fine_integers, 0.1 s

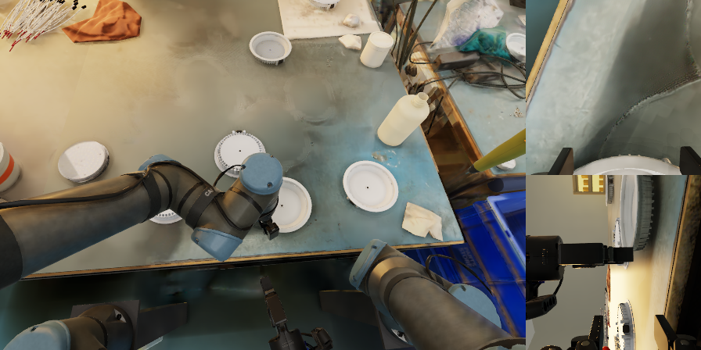R 94 -17 61, 96 27 -10, -9 -3 -100, 46. L 265 -13 32, 1 1 -100, 90 44 1, 87. Camera 82 22 731, 41 -8 -91, -8 -100 5
9405,-1729,6116,-14058,10659,-9721,4633,26505,-1298,3249,16577,26680,142,8737

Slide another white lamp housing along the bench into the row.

9414,-1738,6104,-14058,10660,-9721,4643,26408,-990,2278,16586,26668,157,8730
